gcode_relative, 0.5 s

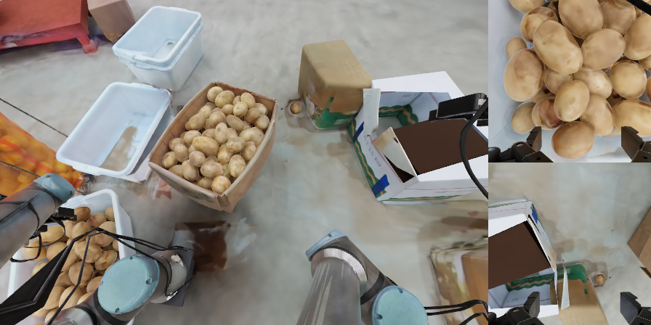R 377 -367 604, 47 2 -88, 1 100 3, 88. L 119 689 255, 3 8 -100, -48 88 6, 88. Camera 82 17 933, 44 8 -90, 11 -99 -4

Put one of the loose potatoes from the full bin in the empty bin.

T2 G91 G1 X6.1 Y1.7 Z0.2 A0.1 B0.0 C0.0 S87.6
